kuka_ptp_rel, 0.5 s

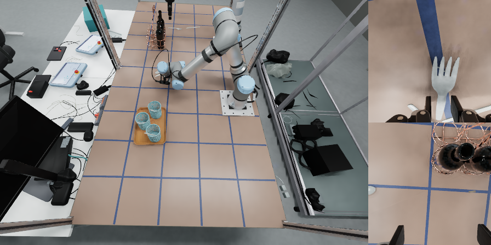R joints 91 -84 85 -95 -93 -4, 556 -245 325, 3 -4 -100, 7 -100 4, 88. L joints -87 -119 -109 -49 57 -75, 548 118 19, -11 -56 -82, 98 -19 0, 28. Camera 449 1137 1026, -3 -49 -87, -100 -1 4

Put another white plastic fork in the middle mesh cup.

L: PTP_REL {A1 -0.04, A2 -0.03, A3 0.07, A4 -0.06, A5 0.01, A6 0.04}
L: GRIP(24.5)
